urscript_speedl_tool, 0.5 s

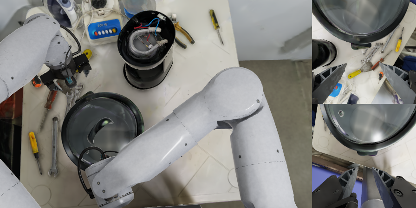R -106 932 47, -3 100 6, 92 0 39, 33. L -260 939 358, 4 100 -6, -86 0 -51, 83. Camera 1150, 0 96 29, 100 0 0

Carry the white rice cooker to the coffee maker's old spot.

speedl(in_tool([-0.001, -0.001, 0.001, 0.00, 0.00, -0.01]), a=5) # right
rq_move(149) # right
speedl(in_tool([0.000, 0.000, 0.000, 0.00, 0.00, 0.00]), a=5) # left
rq_move(0) # left
